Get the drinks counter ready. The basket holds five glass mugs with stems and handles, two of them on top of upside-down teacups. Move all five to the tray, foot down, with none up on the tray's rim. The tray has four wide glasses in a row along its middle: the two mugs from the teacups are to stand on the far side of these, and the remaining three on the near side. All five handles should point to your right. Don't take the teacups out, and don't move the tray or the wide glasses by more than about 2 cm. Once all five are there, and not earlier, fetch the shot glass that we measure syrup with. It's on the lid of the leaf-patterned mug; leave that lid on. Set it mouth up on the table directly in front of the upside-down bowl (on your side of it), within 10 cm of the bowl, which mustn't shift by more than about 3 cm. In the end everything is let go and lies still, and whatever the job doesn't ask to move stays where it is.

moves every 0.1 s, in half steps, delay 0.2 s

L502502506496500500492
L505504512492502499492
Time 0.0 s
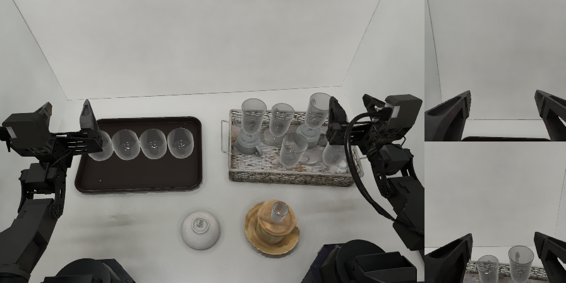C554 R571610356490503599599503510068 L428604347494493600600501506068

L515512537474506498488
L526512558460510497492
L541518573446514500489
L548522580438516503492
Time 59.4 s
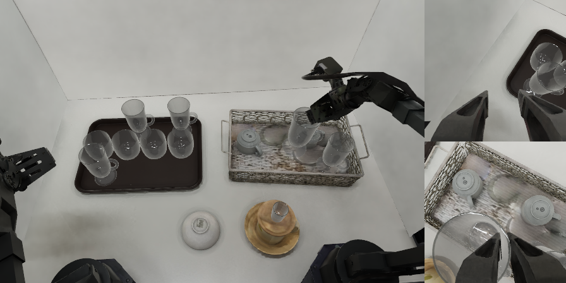C554 R567649376473587541588505547005 L395637328461571558583499556030

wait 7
R492502499
R482502499500498500496
R442504496500492500496
R408504493500488500496
R370504490500482498496
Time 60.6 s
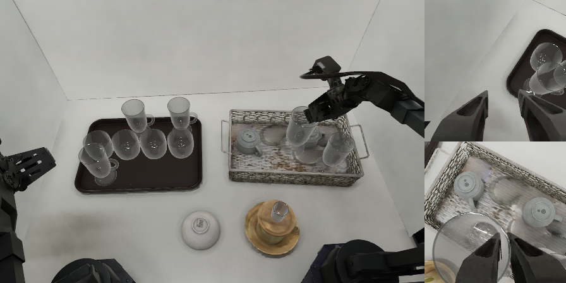C554 R564648376473587542588505547005 L395637328461571558583499556030

R351508487498480498496
R344508488500480496496
R342512488500480496496
R344510492500478496496
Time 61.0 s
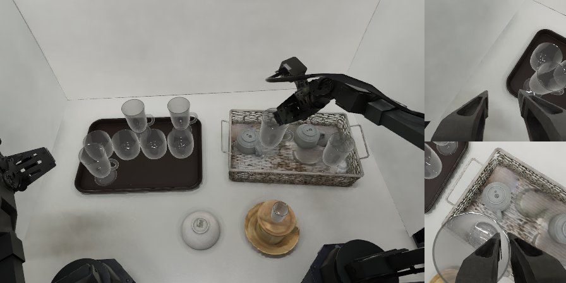C554 R542648374469587539584505554005 L395637328461571558583499556030

R344510492500478496496
R346508493500480496496
R346508491500480496496
R344510490500480496496
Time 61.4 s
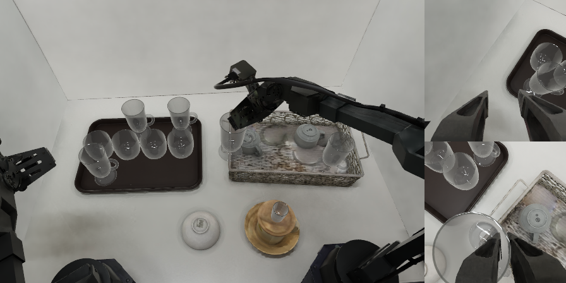C554 R514649372466587535577504564005 L395637328461571558583499556030

R342508492502480496496
R342506490502480496496
R342506488502480496496
R344502490502482498496
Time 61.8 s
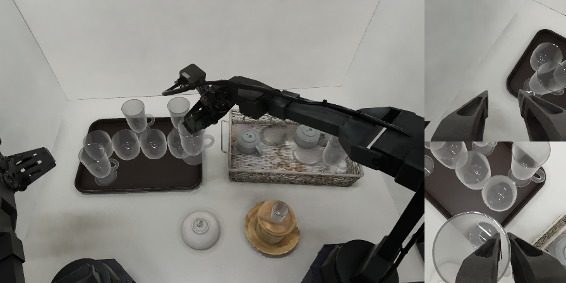C554 R486650371463587531569504572005 L395637328461571558583499556030

R344502490502482498496
R358502491502484498496
R372502493502484498496
R414516496502490500496
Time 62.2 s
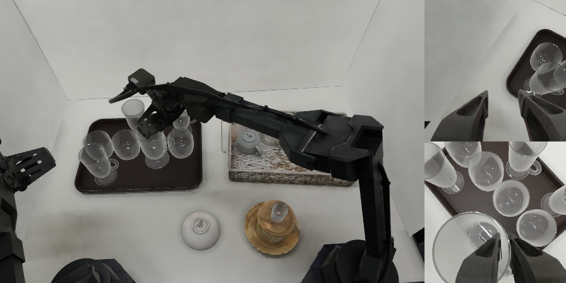C554 R458652369461588527561503579005 L395637328461571558583499556030

R452528500502494500496
R481546507
R495558510
R499566514
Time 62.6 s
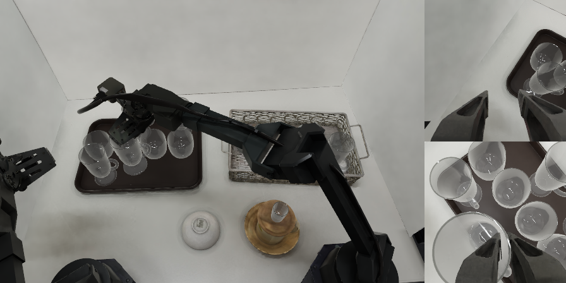C554 R443657367460588524556503583005 L395637328461571558583499556030

R503576512
R507576515
R509570513
R511552511
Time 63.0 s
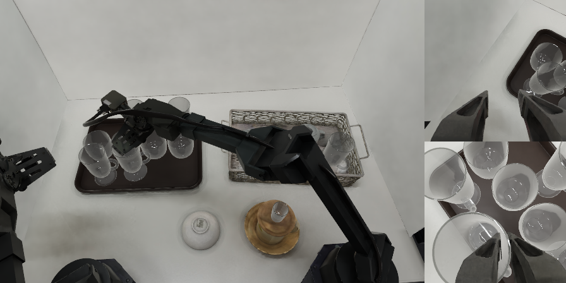C554 R441669368459588524556503583005 L395637328461571558583499556030

R511538511
R509518509
R510508507
R510502507
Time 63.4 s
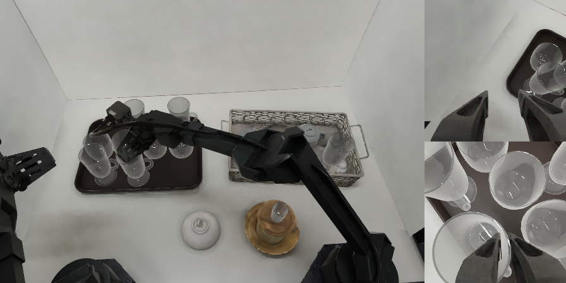C554 R442678368459588524556503583005 L395637328461571558583499556030

R511502509
R511500509
R510500507
R509500509
R509498509
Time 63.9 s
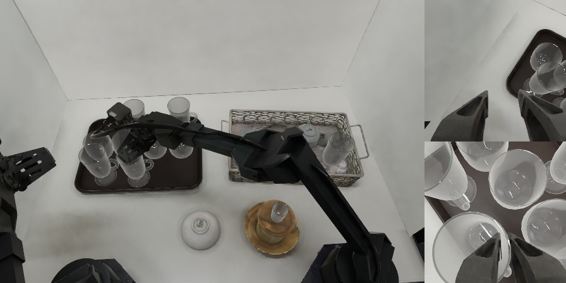C554 R442678368459588525556503583005 L395637328461571558583499556030

R508498507
R508500507
R508498507
R506500506
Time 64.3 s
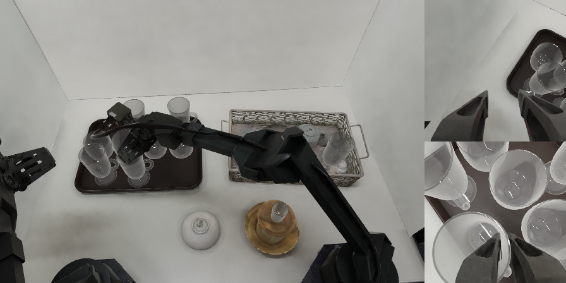C554 R442678368459588525555503583005 L395637328461571558583499556030

R504500504
hold
hold
hold
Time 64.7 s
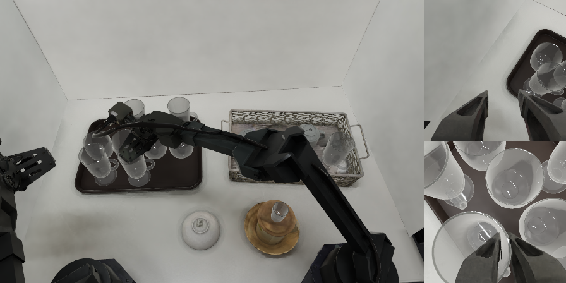C554 R443679369459588525556503583005 L395637328461571558583499556030

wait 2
R498494500
R498490502
R496490506504500500497
R493490508
R492494505
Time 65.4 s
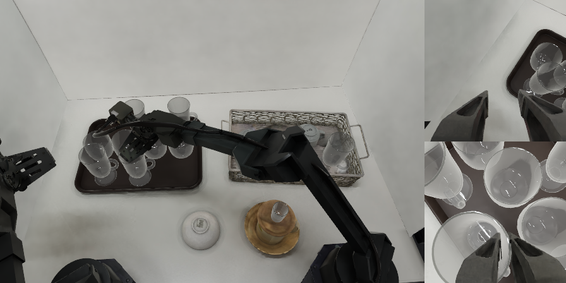C554 R443678370460588525556502583005 L395637328461571558583499556030

R490498503
R486498499502500502527
R484498495502498502527
R485500491500498502520
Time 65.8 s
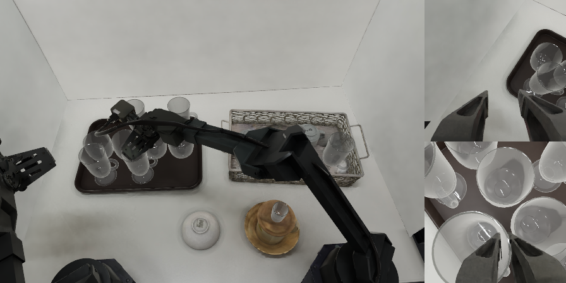C554 R444678371461588526556500583008 L395637328461571558583499556030

R487504489
R487504489
R487504489
R489506491
